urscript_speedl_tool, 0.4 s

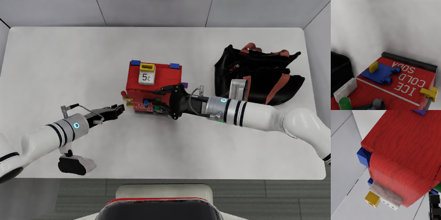R -20 603 191, -90 33 29, -5 57 -82, 23. L -143 685 184, 50 71 49, -85 51 13, 20. Camera 866, 0 97 25, 100 0 0

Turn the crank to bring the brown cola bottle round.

speedl(in_tool([0.012, 0.062, -0.012, 0.30, -0.01, -0.58]), a=5) # right
rq_move(151) # right
speedl(in_tool([0.105, 0.010, 0.097, -0.38, 0.12, 0.28]), a=5) # left
rq_move(171) # left
